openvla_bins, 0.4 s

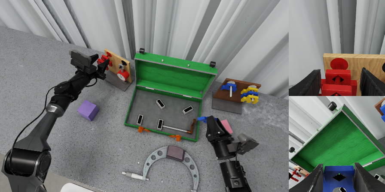R 238 85 632, -13 -84 53, 70 30 64, 36. L -183 -154 785, 50 -65 58, 86 46 -22, 51. Camera 807, 0 -45 -89

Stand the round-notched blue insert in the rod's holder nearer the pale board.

94 141 106 145 63 138 50 118 147 113 127 131 126 132
